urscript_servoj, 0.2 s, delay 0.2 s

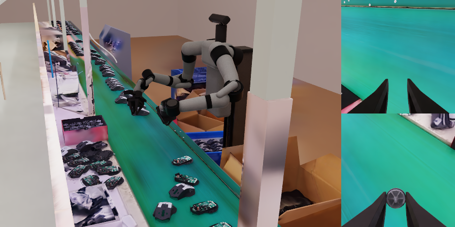R joints 8 34 1 -133 6 65 -56, 443 -134 135, 32 65 -69, 70 -65 -28, 24. L joints -18 56 -23 -102 -12 -70 -76, 349 148 171, -22 -55 -81, -18 84 -52, 23. Camera 916 1763 842, -32 -88 -34, -94 34 0
servoj([0.1446, 0.5945, 0.0178, -2.3170, 0.0960, 1.1393, -0.9775]) # right
rq_move(187) # right
servoj([-0.3190, 0.9841, -0.4027, -1.7723, -0.2051, -1.2249, -1.3304]) # left
rq_move(189) # left

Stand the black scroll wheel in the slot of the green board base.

servoj([0.1693, 0.6162, -0.0116, -2.3470, 0.1545, 1.0912, -0.9788]) # right
rq_move(206) # right
servoj([-0.3308, 0.9462, -0.4171, -1.6985, -0.1626, -1.2707, -1.3182]) # left
rq_move(190) # left
